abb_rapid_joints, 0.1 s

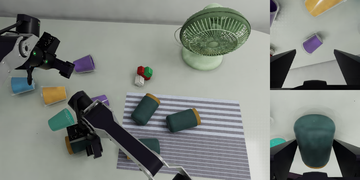R joints 50 153 134 -55 -16 -63, 321 180 35, -5 37 -93, -91 -41 -11, 66. L joints 2 129 117 -52 7 22, 540 291 152, 43 -11 -89, 35 94 5, 87. Camera 146 -9 744, 47 5 -88, 9 -100 0
T_ROB_R: MoveAbsJ [50.1,152.8,133.7,-55.0,-15.8,-62.6], vmax, fine, tool0;
T_ROB_R: g_MoveTo 66.4;
T_ROB_L: MoveAbsJ [2.1,128.7,116.6,-52.3,7.4,21.9], vmax, fine, tool0;
T_ROB_L: g_MoveTo 87.3;

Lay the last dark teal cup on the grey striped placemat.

T_ROB_R: MoveAbsJ [50.1,152.6,134.1,-55.5,-15.8,-62.7], vmax, fine, tool0;
T_ROB_R: g_MoveTo 25.1;
T_ROB_L: g_MoveTo 87.6;
